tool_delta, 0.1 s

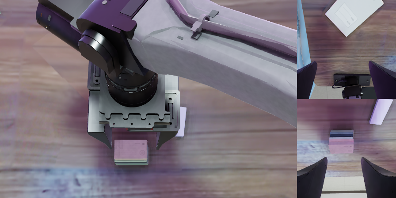R -10 634 176, 2 100 -2, 100 -2 -1, 57. L -385 401 277, -1 89 45, 100 0 3, 87. Camera 708, 1 94 34, 100 -1 0

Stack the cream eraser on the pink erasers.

R540512492502503505501 L500500500500500500500
